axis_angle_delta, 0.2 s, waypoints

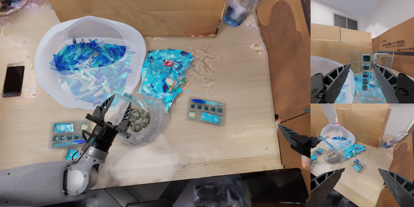R 251 -394 330, 74 31 -59, 40 -92 2, 82. L 390 40 234, 84 -51 19, -51 -86 -3, 54. Camera 94 -31 848, 41 -4 -91, -10 -99 0

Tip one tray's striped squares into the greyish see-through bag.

left position: 0.3 -0.8 1.9; rotation: 0.44 0.72 -0.53 8.5; gripper: 4.9
